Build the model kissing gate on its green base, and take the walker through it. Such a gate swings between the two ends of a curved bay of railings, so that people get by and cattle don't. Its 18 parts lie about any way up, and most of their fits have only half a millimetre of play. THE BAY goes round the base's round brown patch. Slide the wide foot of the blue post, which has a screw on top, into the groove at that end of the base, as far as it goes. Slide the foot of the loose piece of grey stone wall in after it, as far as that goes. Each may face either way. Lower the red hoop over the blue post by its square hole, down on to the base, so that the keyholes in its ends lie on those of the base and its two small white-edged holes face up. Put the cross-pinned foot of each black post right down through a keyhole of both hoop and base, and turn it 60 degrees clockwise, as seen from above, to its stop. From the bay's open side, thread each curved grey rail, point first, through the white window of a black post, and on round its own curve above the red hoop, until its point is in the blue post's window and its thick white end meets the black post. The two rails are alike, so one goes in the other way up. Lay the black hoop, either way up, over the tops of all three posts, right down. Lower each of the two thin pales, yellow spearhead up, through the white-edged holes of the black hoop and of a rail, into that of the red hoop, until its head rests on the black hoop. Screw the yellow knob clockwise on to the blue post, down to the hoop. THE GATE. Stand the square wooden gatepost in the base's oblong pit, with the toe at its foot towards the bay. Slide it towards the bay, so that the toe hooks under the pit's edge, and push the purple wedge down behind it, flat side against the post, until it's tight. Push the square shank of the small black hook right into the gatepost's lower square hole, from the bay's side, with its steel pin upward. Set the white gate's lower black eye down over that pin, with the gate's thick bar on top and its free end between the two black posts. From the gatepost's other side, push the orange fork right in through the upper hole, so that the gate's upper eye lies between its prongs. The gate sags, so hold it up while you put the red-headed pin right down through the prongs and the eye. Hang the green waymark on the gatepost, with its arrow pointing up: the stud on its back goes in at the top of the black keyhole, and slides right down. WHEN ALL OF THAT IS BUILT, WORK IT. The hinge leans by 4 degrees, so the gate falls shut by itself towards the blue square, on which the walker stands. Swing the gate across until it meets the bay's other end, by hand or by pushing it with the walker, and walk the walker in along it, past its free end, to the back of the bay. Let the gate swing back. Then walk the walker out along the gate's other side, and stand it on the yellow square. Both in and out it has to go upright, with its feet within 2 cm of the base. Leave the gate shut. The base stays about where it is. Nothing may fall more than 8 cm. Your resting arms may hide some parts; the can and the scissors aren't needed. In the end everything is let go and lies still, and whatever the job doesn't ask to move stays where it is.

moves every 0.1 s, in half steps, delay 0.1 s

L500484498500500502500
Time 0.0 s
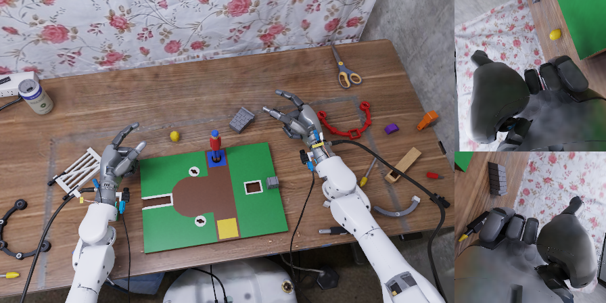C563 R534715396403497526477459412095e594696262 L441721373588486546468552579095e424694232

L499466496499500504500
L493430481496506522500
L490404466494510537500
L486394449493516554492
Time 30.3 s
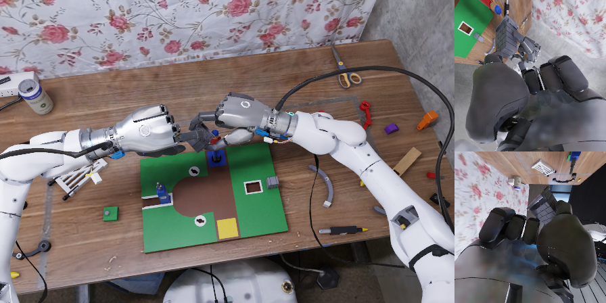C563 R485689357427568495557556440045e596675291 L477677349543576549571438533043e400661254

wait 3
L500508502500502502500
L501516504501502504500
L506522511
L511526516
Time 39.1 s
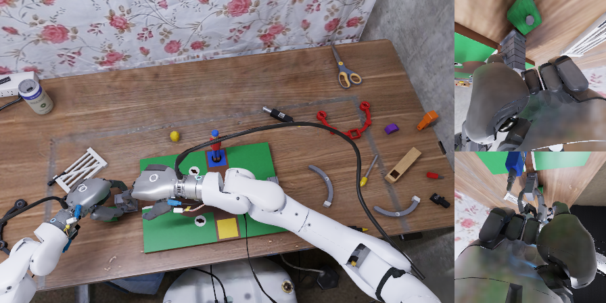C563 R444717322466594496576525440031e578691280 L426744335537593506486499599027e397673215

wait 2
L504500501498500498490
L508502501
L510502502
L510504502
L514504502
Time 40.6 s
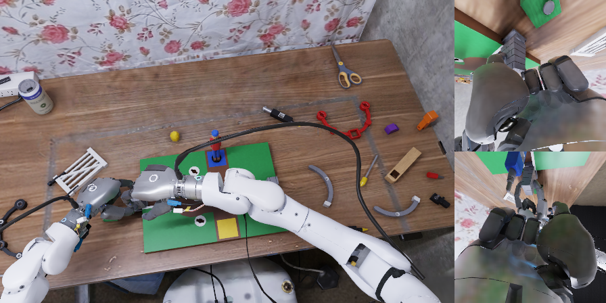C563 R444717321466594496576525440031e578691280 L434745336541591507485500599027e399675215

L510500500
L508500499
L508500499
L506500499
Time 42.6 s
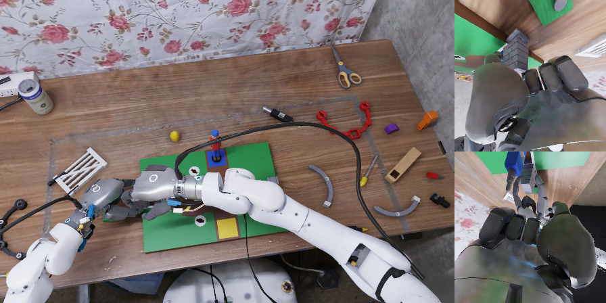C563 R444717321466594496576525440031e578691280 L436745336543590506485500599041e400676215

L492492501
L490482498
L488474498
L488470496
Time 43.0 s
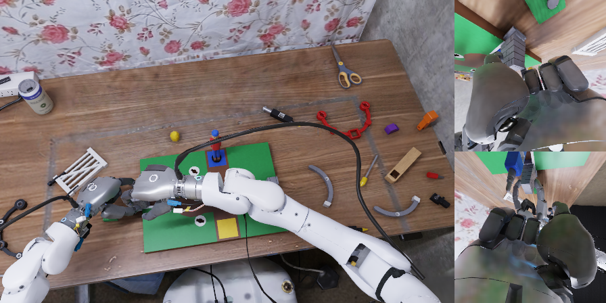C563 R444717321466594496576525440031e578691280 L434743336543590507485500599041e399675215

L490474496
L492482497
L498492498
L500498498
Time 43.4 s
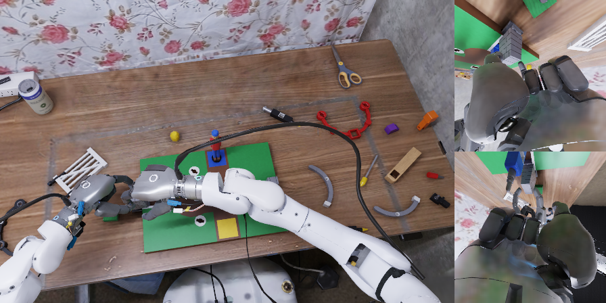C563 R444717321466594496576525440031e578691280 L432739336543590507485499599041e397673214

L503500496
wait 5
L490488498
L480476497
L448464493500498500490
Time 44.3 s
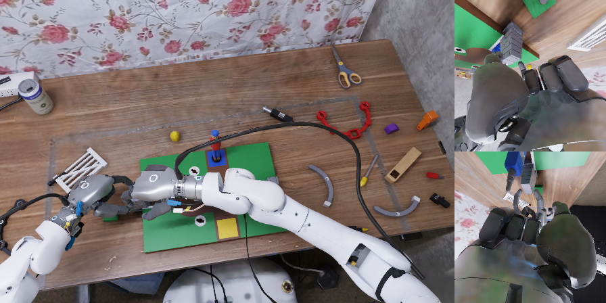C563 R444717321466594496576525440031e578691280 L432738336543590507485500599041e397672213

L425460487500498498490
L391478484501492496475
L375496483501490492480
L438546494501488492484
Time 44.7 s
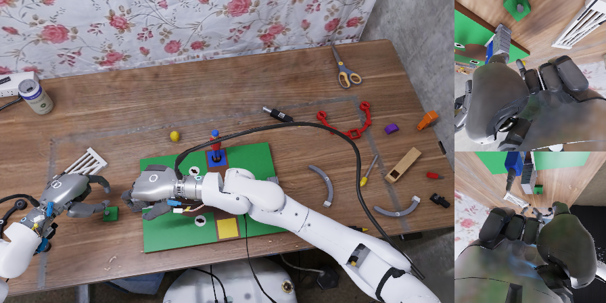C563 R444717321466594496576525440031e578691280 L415730333546588508483500599015e394667213

L508584512502486490490
L565592509498494489500
L569576512497496493500
L554546515
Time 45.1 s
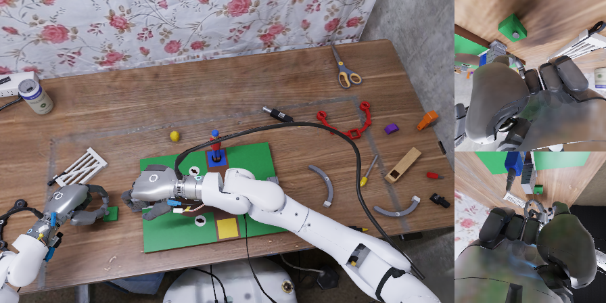C563 R444717321466594496576525440031e578691280 L417744334550586512476501597000e399675215

L545536510
L531528507
L525526506
L513516504
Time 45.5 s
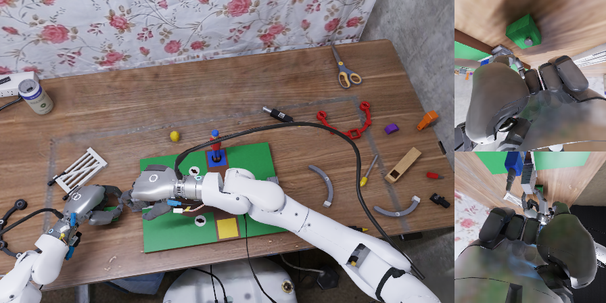C563 R444717321466594496576525440031e578691280 L425751336551585512476500597000e402679217

L506506501
hold
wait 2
L508502503502498498500
L515502505
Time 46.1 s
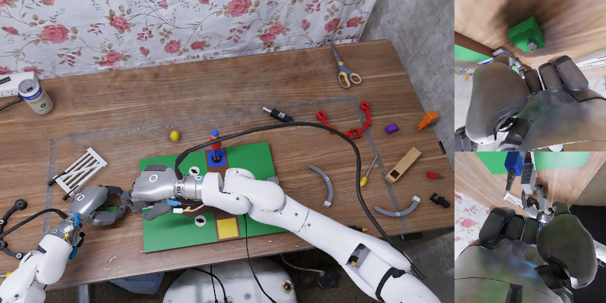C563 R444717321466594496576525440031e578691280 L426752336551585513475500597000e403680218

L524504502
L526502502
L528502503
L530502501
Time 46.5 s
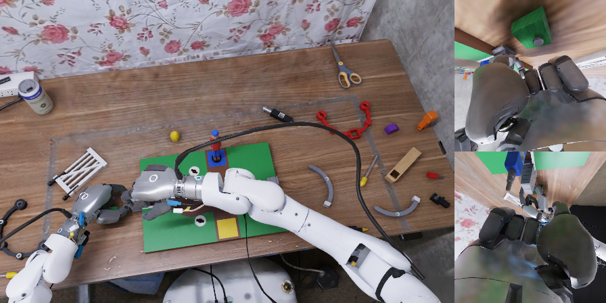C563 R444717321466594496576525440031e578691280 L429752338551585514474499597000e404681217

L535504498
L541504499
L547502498
L552502494501504496500
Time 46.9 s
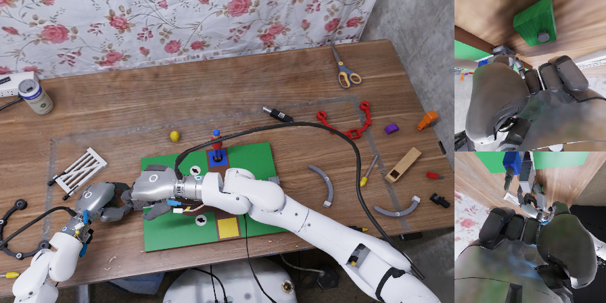C563 R444718321466594496576525440031e578691280 L430752339550585516472499596000e405682216

L548502490499506494500
L545502487499508494500
L521504493
L506502499
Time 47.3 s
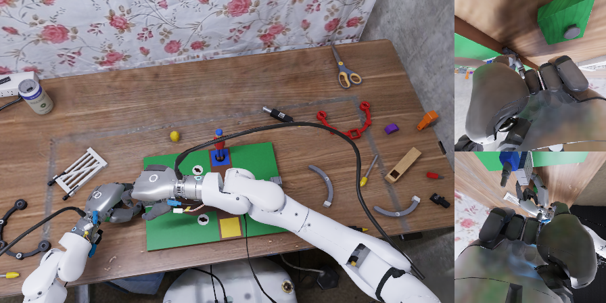C563 R444718321466594496576525440031e578691280 L437752338552584514475500597000e406683216

L504502499
L504502499
L504502499
L504502499
L504502499
hold
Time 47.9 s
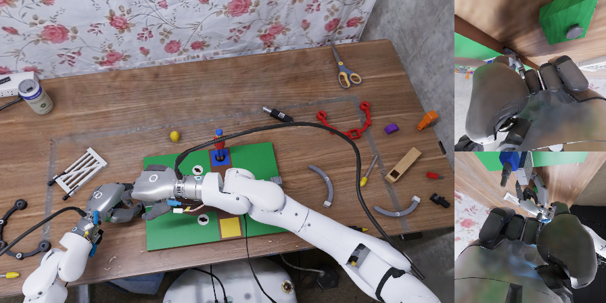C563 R444718321466594496576525440031e578691280 L438752338553584514475500597000e406683216

hold
L494500497
L487498496
L476494496
L468490499
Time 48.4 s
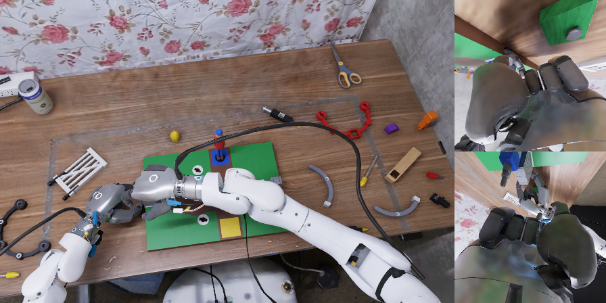C563 R444718321466594496576525440031e578691280 L437752338553584513476500597000e406683216

L469490501
L477492502
L488494502
L491494503
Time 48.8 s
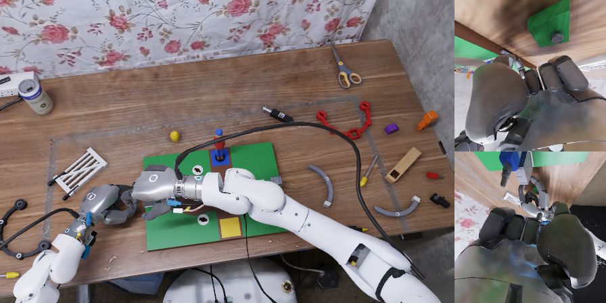C563 R444718321466594496576525440031e578691280 L434752337553584513476500597000e405682216

L491494503
L491494503
L493494503
L495498503
hold
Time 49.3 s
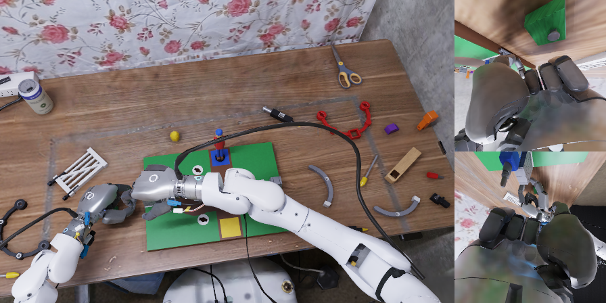C563 R444718321466594496576525440031e578691280 L433751337553584514475500597000e405682216

hold
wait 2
L505502505
L511506508500500502500
L515508509
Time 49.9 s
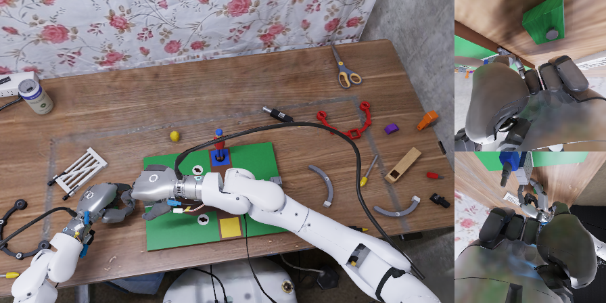C563 R444718321466594496576525440031e578691280 L432751338552584514475500597000e405682216

L517508505
L512504502
L506502501
L504502501
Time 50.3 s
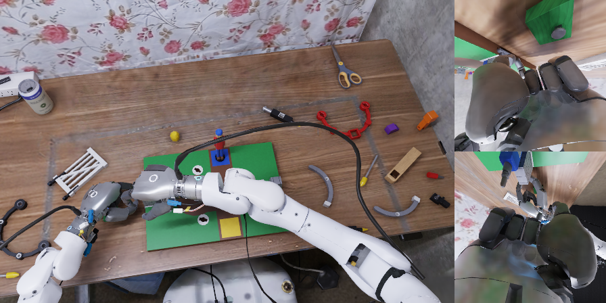C563 R444718321466594496576525440031e578691280 L434752339552584514475500597000e405683217

L504502501
L504502499
L504502499
L502502498
L504502499
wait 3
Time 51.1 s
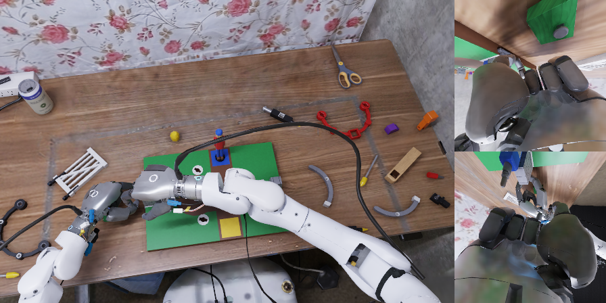C563 R444718321466594496576525440031e578691280 L435752339552584514475500597000e406683217

hold
L504500501
L510500502
L516500501498500502500
L518502499
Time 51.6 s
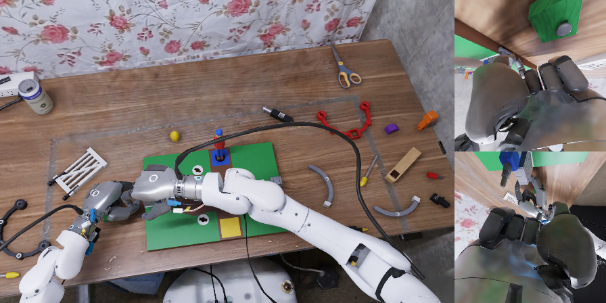C563 R444718321466594496576525440031e578691280 L436752340552585514475500597000e406683217

L518500499
L516500501
L514500500
L511500498
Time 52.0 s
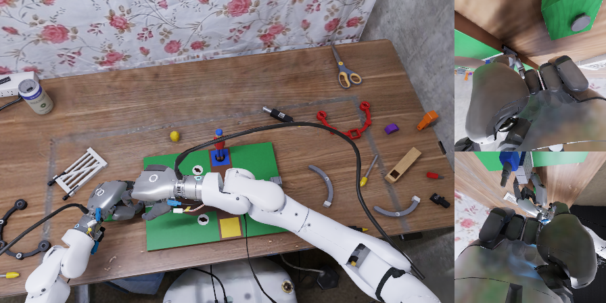C563 R444718321466594496576525440031e578691280 L439752340551585513475500597000e406684216

L507502497
L507500497
L507500497
L507502497
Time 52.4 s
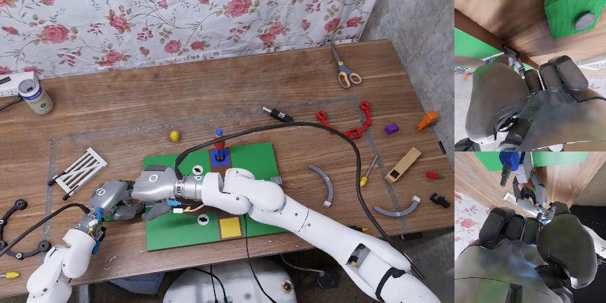C563 R444718321466594496576525440031e578691280 L439752340551585513474500597000e406684216

L507502497
L505500497
L505500497
L505500497
L505500497
L505500497
L504500499
L504500499
L504500499
L504500499
L504500499
L496500497
L490498496
L481494495
L470492497
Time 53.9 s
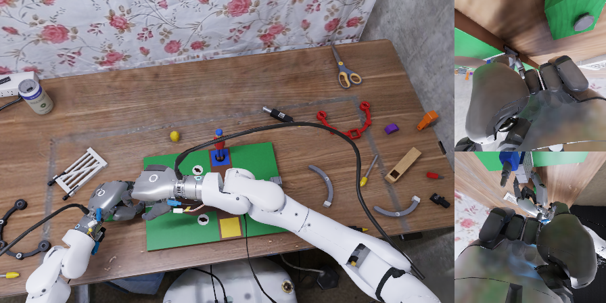C563 R444718321466594496576525440031e578691280 L439752339551585513475500597000e406683216

L467494501
L467496505
L477494506
L481494507
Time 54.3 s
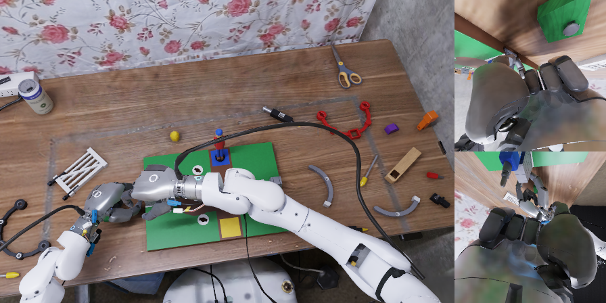C563 R444718321466594496576525440031e578691280 L437751338552585512476501597000e405683216

L483494507
L483496507
L483496507
L487496504
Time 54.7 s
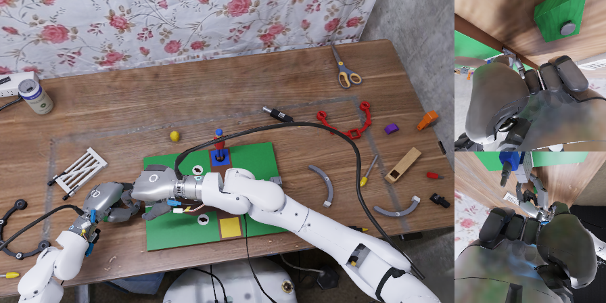C563 R444718321466594496576525440031e578691280 L436751338552585512476501597000e405682216

L493496505
L497498504
hold
hold
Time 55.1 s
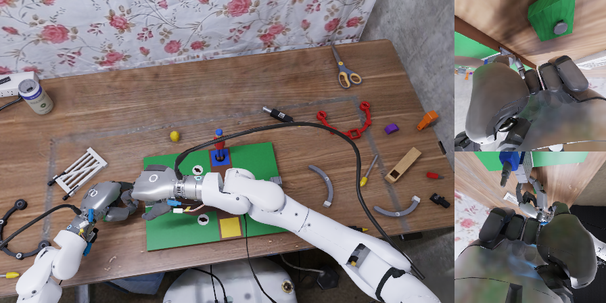C563 R444718321466594496576525440031e579691280 L434751339551585513475501597000e405682216

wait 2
R511494506498504502500
R522486512498506502500
R561490533493514503500
R591496548491522503500
R617510562492528501500
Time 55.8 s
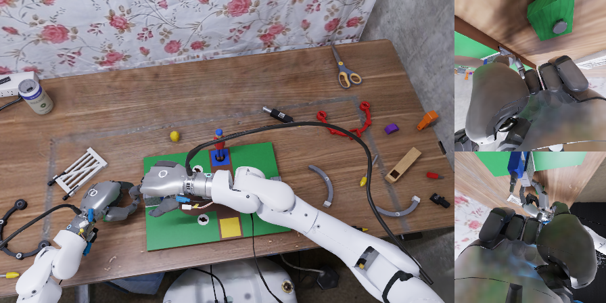C563 R452716325464593495572524434031e584691277 L434751339551585513475500597000e405682216

R624510561494530501500
R627516566496530499505
R627516564496528497505
R627518564497526495500
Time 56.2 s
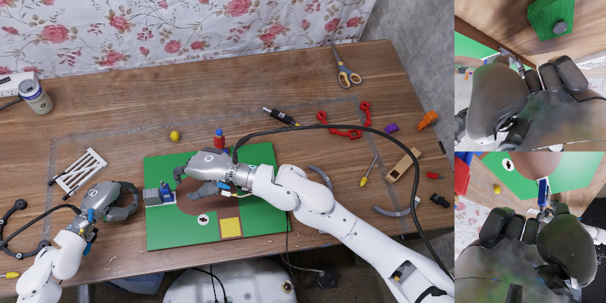C563 R476718337463593498557521420032e600690269 L434751339551585513475501597000e405682216

R627518564499526494500
R627520564501524492505
R629520564502522490505
R629522566502522486500
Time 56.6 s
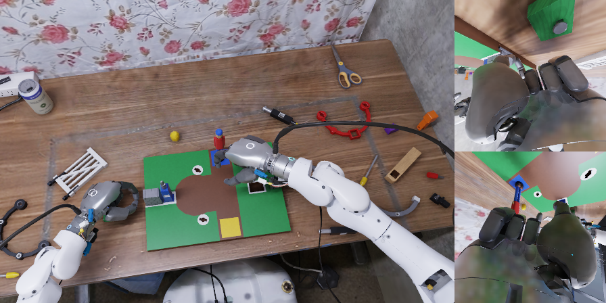C563 R498722348466594502545518413034e611685264 L434751339551585513475501597000e405682216

R629522566505520485500
R627520564505518485505
R629522564505518483505
R629520564506516479500
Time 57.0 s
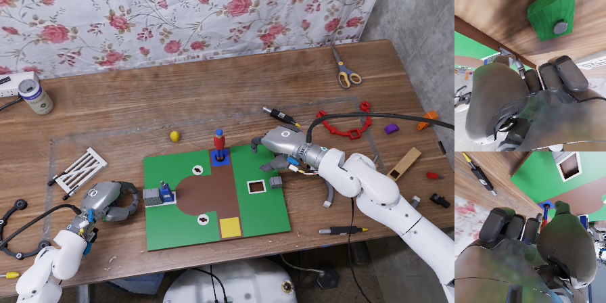C563 R526727362478597509533516407039e620678261 L434751339551585513475501597000e405682216

R629522562506514477500
R627520564504512474500
R627520566505512472500
R627520566505510468500
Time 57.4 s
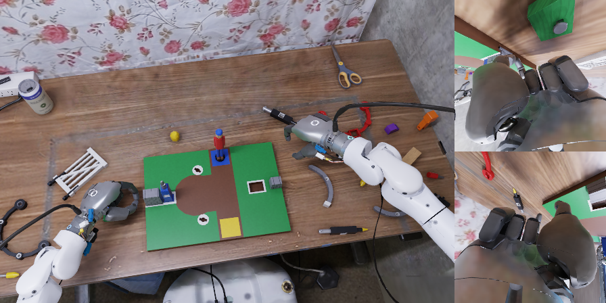C563 R552732375496599514527514405039e624672263 L434751339551585513475501597000e405682216

R626524562504508466500
R622524561500506462500
R620524561499504459500
R604522554500502464500
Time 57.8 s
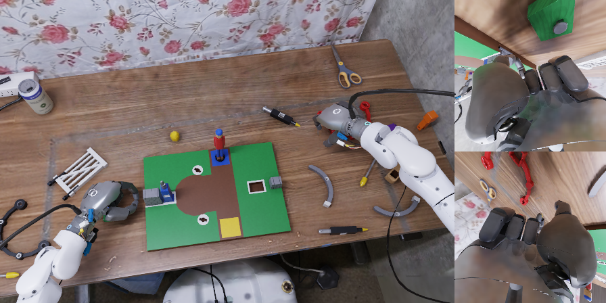C563 R577737387523596515526509404039e623667269 L434751339551585513475501597000e405682216

R591520548497504467500
R567522536496502473500
R552518529497502479500
R534516518498502488500
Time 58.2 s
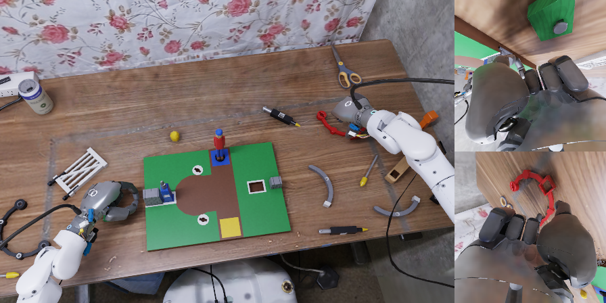C563 R593741395542590513525502403039e620666276 L434751339551585513475501597000e405682216

R521514510499500494500
R510508504
R504502501
hold
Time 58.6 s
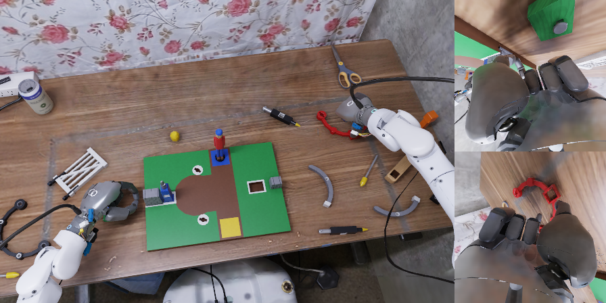C563 R598744397548587512525500403039e618666279 L434751339551585513475501597000e405682216

hold
R505504497500502498500
R508508491
R514520490
R521526495
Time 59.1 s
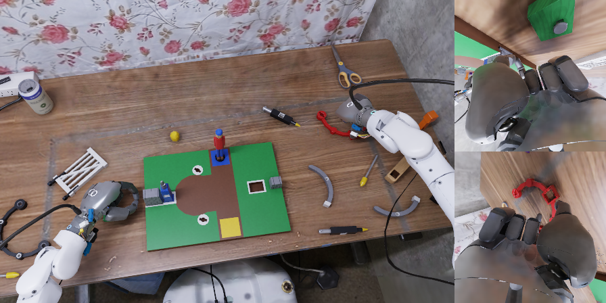C563 R598745396548587512525500403039e618666278 L434751339551585513475501597000e405682216

R523530498
R518534499
R514530500
R514524502
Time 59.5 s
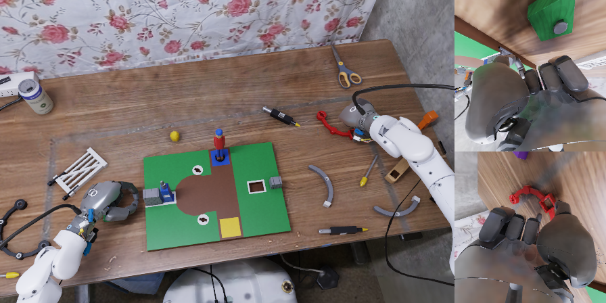C563 R602751396548587512524500403039e617667279 L434751339551585513475501597000e405682216

R512518504
R510514502
R506508501
hold
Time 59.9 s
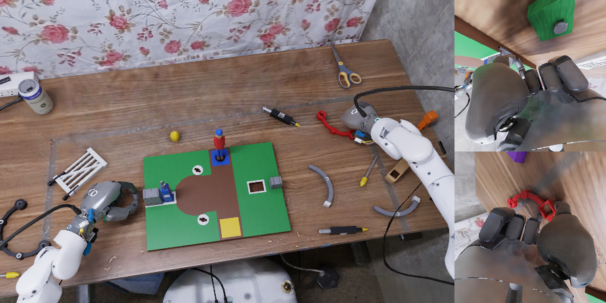C563 R604754397548587512524500403039e616668279 L434751339551585513475501597000e405682216

hold
hold
hold
R498500500500502500460
R498500500500502500460
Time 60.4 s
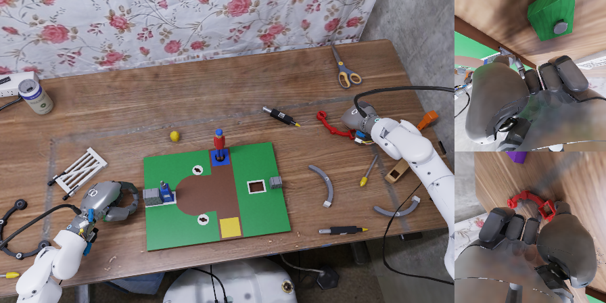C563 R605754397548587512524500403039e616668280 L434751339551585513475501597000e405682216

R500500500500500500475
R500500500500500500475
R500500500500500500475
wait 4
R500486500 L500484500500500498500
R500472500 L500466500
R496454499 L502428500503500494500
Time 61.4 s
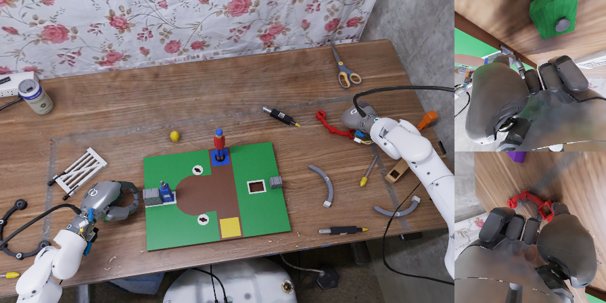C563 R604754396549587512524500403028e616668280 L435750339552585513475501597000e405682216

R494442501502498502490 L504398501505500493500
R459432491504488511490 L510376502508502489514
R430426482506482515490 L514366502509502485507
R401428473507476519490 L516364501511500482507
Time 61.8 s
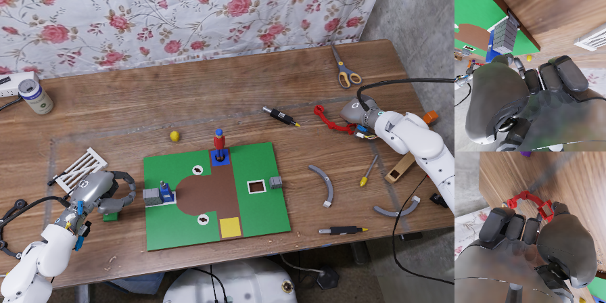C563 R598742395543589515529502404028e621664277 L437729339559580515475500597005e400676210

R388430469507472521490 L520364501512500480506
R384436464507472521490 L526366500514500476512
R384436466508474524490 L528366503517500472510
R380440464508474524490 L536370504518500463513
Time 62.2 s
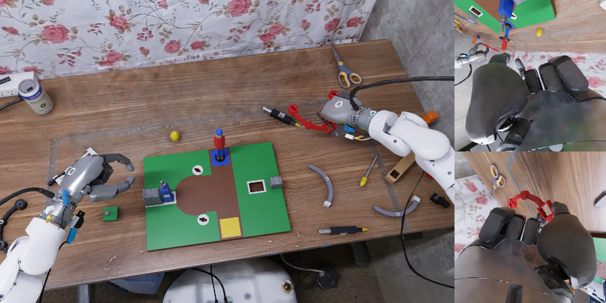C563 R575729388525594525545512412028e625661273 L441701340571567522474496597016e399673206

R382442464507472521490 L544374505521498457510
R380444464506472523490 L558402508525498449511
R378440467508474524490 L567422509528498442508
R376440467508474524490 L575478511523498445500
